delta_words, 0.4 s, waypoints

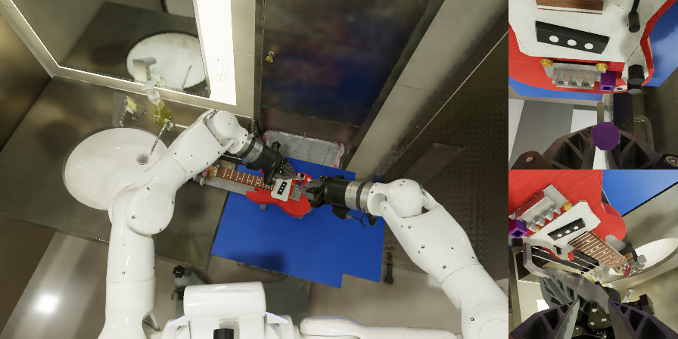R 160 874 376, -70 59 40, -66 -31 -69, 19. L 139 927 441, 77 61 -19, 20 5 98, 5. Camera 1083, 1 90 44, 100 -1 0

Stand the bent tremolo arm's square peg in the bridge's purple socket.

R right 0 open 1 L right 4 down 4 away 6 tipaway 3 cw 5 tipright 2 close 5
